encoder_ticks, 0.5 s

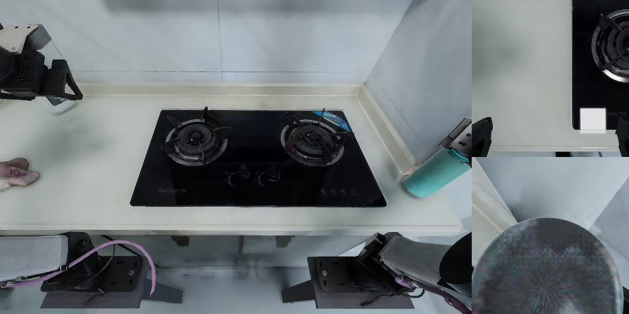R joints -48 65 50 -30 -2 -1, 225 -543 188, 49 -50 -71, -72 -69 -1, 66. L joints 13 74 90 -79 6 11, 275 346 295, 46 0 -89, 0 -100 0, 90. Camera -63 -15 544, 60 0 -80, 0 -100 0
1501,2790,2611,1709,2028,2035,66,2192,2891,3074,1151,2114,2176,90

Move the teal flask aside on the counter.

1432,2741,2564,1756,2046,2044,25,2192,2891,3074,1151,2114,2176,90
